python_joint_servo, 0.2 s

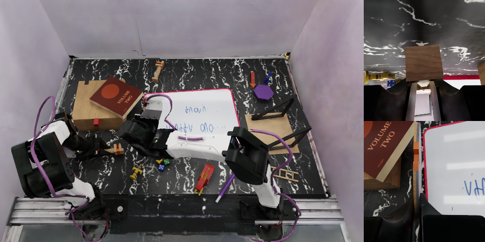R joints 71 117 90 -14 55 52, 290 144 154, 92 13 -38, 4 -97 -24, 5. L joints 24 86 41 -48 19 -77, 218 304 35, 9 -33 -94, 98 19 2, 19. Camera -168 12 930, 51 -1 -86, 0 -100 1
right.servo_j([1.242, 2.048, 1.565, -0.238, 0.962, 0.907])
right.gripper.move(0.005)
left.servo_j([0.417, 1.506, 0.724, -0.838, 0.330, -1.336])
left.gripper.move(0.019)

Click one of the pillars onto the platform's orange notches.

right.gripper.move(0.000)
left.servo_j([0.335, 1.352, 0.729, -0.890, 0.324, -1.386])
left.gripper.move(0.000)
